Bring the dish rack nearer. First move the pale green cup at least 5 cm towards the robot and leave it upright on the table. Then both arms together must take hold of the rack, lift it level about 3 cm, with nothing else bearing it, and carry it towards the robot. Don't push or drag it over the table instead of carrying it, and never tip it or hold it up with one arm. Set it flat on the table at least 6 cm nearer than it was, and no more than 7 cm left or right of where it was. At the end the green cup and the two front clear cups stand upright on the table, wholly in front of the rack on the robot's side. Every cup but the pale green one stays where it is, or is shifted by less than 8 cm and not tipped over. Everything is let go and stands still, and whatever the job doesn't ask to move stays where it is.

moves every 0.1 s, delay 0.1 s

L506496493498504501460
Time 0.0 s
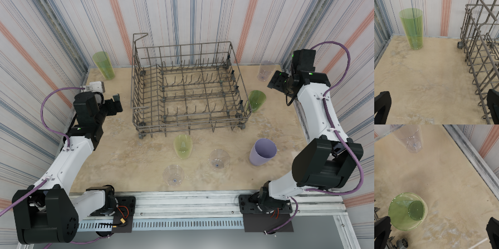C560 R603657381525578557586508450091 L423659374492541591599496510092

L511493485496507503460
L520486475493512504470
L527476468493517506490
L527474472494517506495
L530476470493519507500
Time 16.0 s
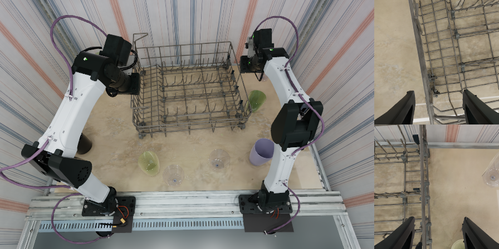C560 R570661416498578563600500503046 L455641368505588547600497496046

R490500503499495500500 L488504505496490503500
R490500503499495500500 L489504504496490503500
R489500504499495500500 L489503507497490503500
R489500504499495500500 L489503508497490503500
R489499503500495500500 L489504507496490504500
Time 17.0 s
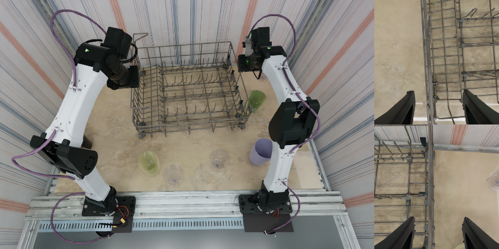C560 R568662417496578563600499508046 L453639373500588547600496506046

R495499501 L492505499497495503500
R498500500 L494505499497496503500
L496504499498497502500
L497502499
hold
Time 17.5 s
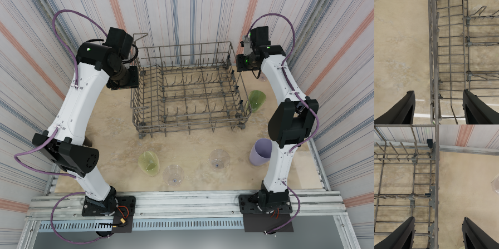C560 R566661418493578563599500510046 L451641372496590544599499510046

hold
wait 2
R501507502 L500507503
R500515505 L500515506
R500522507 L500522509
R500528509 L500522512
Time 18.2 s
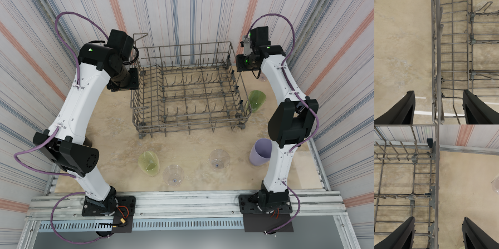C560 R566662418493578562599500510046 L450644372494591541599501511046

R500528510500500499500 L502514514505501498500
R499522510 L502508514507502498500
R499516510 L503503513507502497500
R500510507 L503498510507502497500
R500510506 L503496509507502498500
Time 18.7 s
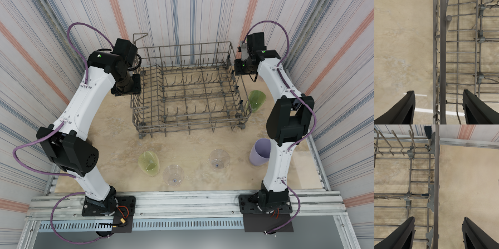C560 R566670420494579561599500510046 L449653374493592539599502513046

R500512506 L504497508506503498500
R500514506 L504500507506503498500
R500516506 L503501507505503498500
R500515505 L503500506505503498500
R500512505 L503495506506503498500
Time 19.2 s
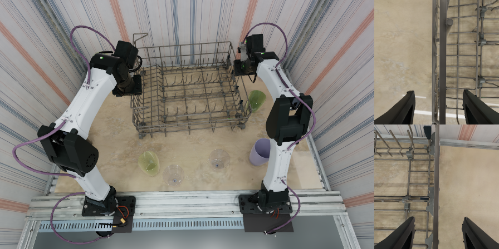C560 R566672421494579561599500510046 L449656376493592540599502513046

R500508504 L503494505506503498500
R500507503 L503493504505503498500
R500506503 L503492503505503498500
R500507502 L503491503505503498500
R500505502 L503491503505503498500
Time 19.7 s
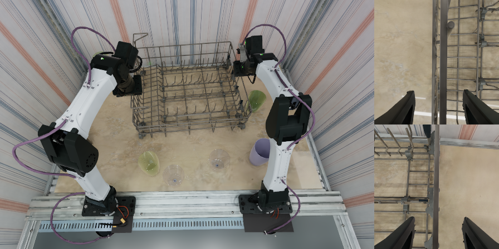C560 R566674422494578562599500510046 L449657377493591540599502513046

R500503502 L503492502504503498500
L503494501503503498500
L503497500
L502500500
R501502499 L502501500
